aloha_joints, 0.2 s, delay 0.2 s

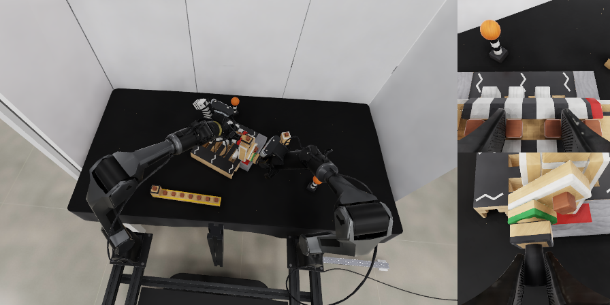R joints 8 81 -40 51 38 -86, 278 -153 99, 32 54 -77, 85 -53 -2, 17. L joints -47 103 -81 25 30 -33, 382 -22 167, 61 -36 -70, -50 -86 1, 45. Camera -158 -24 922, 50 0 -87, 3 -100 2
[-0.821, 1.789, -1.415, 0.440, 0.521, -0.568, 0.44, 0.146, 1.407, -0.702, 0.887, 0.663, -1.493, 0.17]

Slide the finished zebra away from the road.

[-0.814, 1.792, -1.424, 0.442, 0.536, -0.579, 0.00, 0.150, 1.416, -0.708, 0.913, 0.656, -1.520, 0.00]
